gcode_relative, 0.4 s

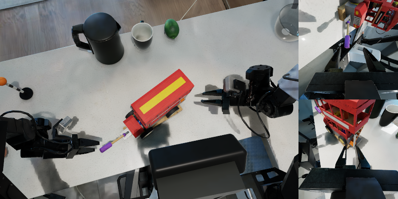R 323 -178 137, 28 86 -44, 93 -35 -10, 22. L 227 227 133, -12 -86 -50, 20 -51 83, 62. Camera 169 52 816, 26 -5 -96, -18 -98 0

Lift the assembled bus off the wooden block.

T1 G91 G1 X23.8 Y14.1 Z-23.9 A-5.2 B-4.4 C3.8 S22.5
T2 G91 G1 X4.2 Y-12.5 Z12.8 A3.4 B-6.8 C-6.2 S91.0
